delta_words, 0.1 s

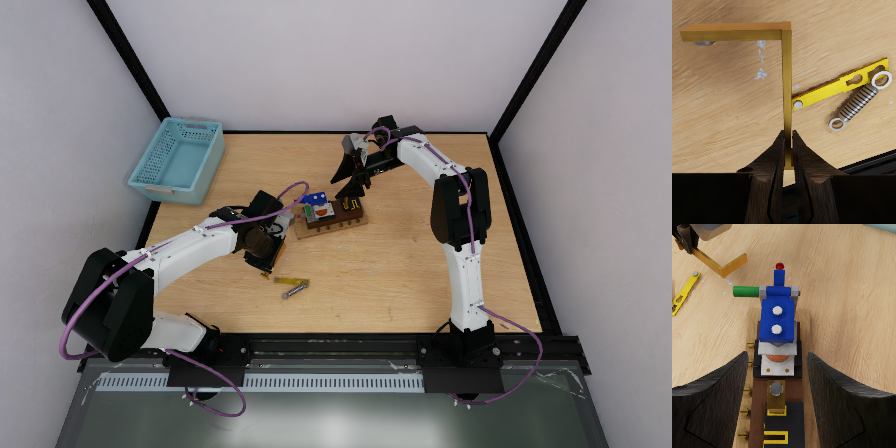R 4 698 521, -93 25 -26, -26 0 96, 48. L -173 785 322, 17 97 18, 90 -8 -43, 5. Camera 849, 0 86 50, 100 0 0

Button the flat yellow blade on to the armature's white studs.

R right 0 open 1 L left 30 down 22 away 6 tipnear 1 ccw 2 close 5
